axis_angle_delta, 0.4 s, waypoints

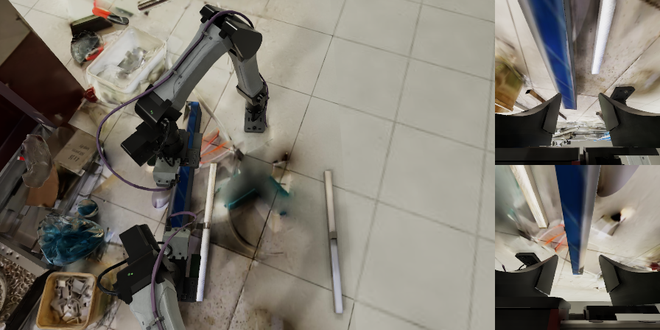R 210 -194 104, 0 0 -100, 100 -1 0, 83. L 176 193 113, 0 -1 -100, -100 3 0, 76. Camera 1 162 886, 2 -37 -93, -100 -5 0

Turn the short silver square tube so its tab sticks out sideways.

right position: 0.0 0.0 0.0; gripper: 8.4
left position: -12.1 -2.9 -0.3; rotation: 0.23 0.18 0.96 3.5; gripper: 6.5
